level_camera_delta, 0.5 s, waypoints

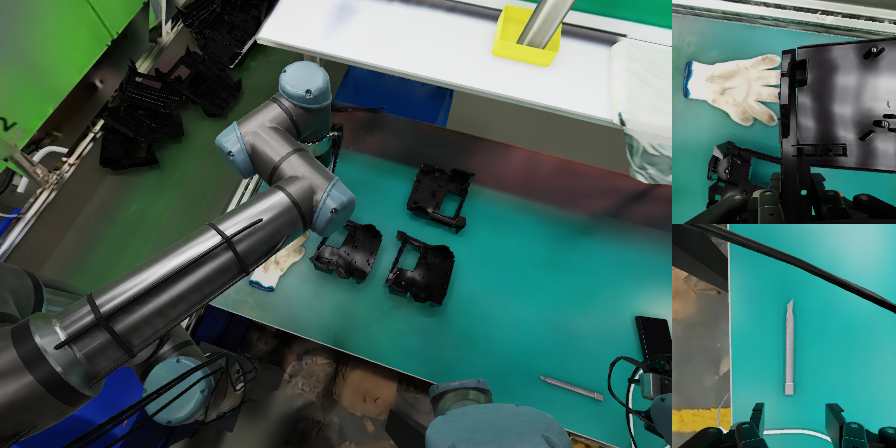R 612 758 -59, 7 100 -3, 31 1 95, 54. L -46 674 381, 0 100 0, 20 0 98, 28. Camera 915, 0 92 39, 100 0 0

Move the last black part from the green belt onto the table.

R500500500500500500499 L655544569500527500472
